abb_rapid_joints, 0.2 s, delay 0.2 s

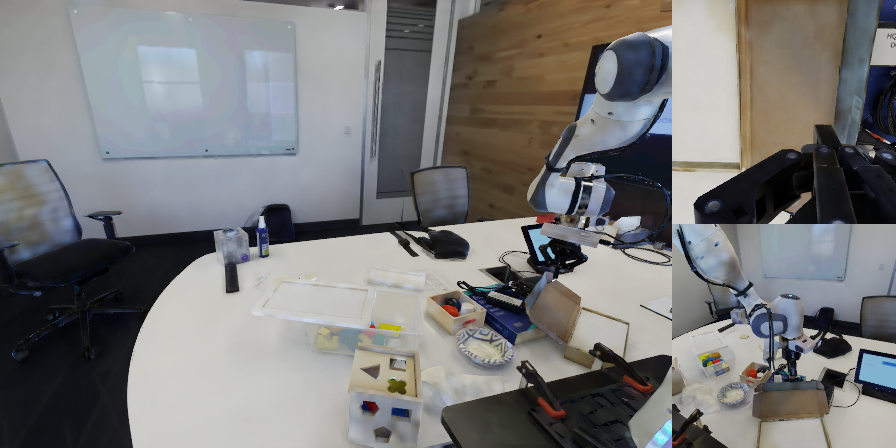R joints -14 35 -18 -117 20 150 11, 495 -320 182, 0 0 -100, 85 52 0, 0. Camera -164 604 670, 90 -28 -35, -29 -96 2
MoveAbsJ [-14.4,35.1,-17.7,-117.2,19.7,150.2,11.2], vmax, fine, tool0;
g_MoveTo 0.4;

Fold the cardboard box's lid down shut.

MoveAbsJ [1.5,59.1,-28.4,-83.7,3.7,120.8,38.4], vmax, fine, tool0;
g_MoveTo 0.0;
